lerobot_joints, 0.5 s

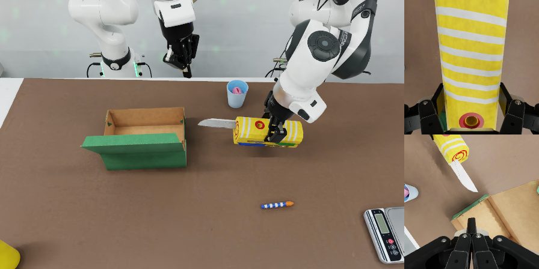R joints -4 -13 33 -108 10 109 -31, 452 -78 332, 14 15 -98, 86 -50 5, 0. L joints -1 3 -26 -114 -10 115 -111, 499 150 157, -12 -17 -98, 99 3 -12, 69. Camera 1064 -33 896, -59 -1 -81, -1 100 0
{"right_j1.pos": -3.8, "right_j2.pos": -13.4, "right_j3.pos": 33.4, "right_j4.pos": -108.2, "right_j5.pos": 10.2, "right_j6.pos": 109.4, "right_j7.pos": -31.1, "right_grip.pos": 0, "left_j1.pos": -1.3, "left_j2.pos": 3.3, "left_j3.pos": -26.2, "left_j4.pos": -113.6, "left_j5.pos": -10.4, "left_j6.pos": 114.8, "left_j7.pos": -111.4, "left_grip.pos": 78}

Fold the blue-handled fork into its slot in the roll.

{"right_j1.pos": -3.3, "right_j2.pos": -15.1, "right_j3.pos": 32.3, "right_j4.pos": -109.4, "right_j5.pos": 12.7, "right_j6.pos": 108.6, "right_j7.pos": -33.0, "right_grip.pos": 0, "left_j1.pos": -4.1, "left_j2.pos": 6.1, "left_j3.pos": -26.9, "left_j4.pos": -121.3, "left_j5.pos": 3.1, "left_j6.pos": 125.7, "left_j7.pos": -119.6, "left_grip.pos": 33}
